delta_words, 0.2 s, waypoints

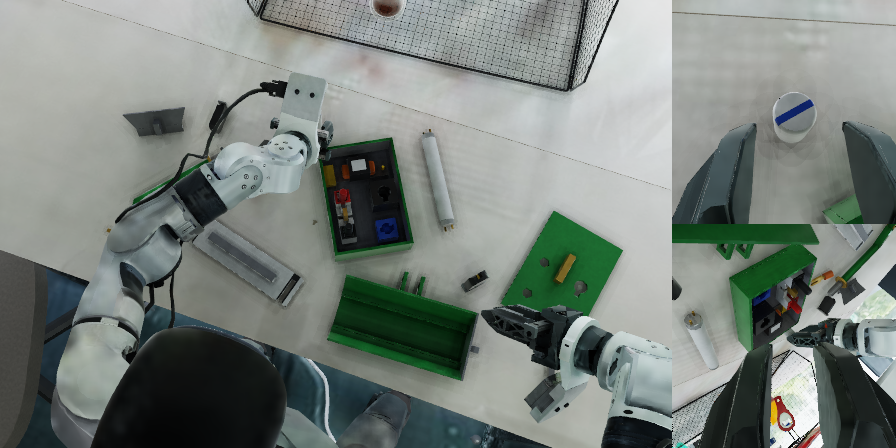R 180 734 103, -67 62 41, -73 -65 -22, 20. L -38 842 394, 20 71 68, 96 -1 -28, 38. Camera 889, -1 96 28, 100 1 0

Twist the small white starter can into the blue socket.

R right 0 tipaway 0 close 1 L down 9 away 8 tipaway 0 open 1
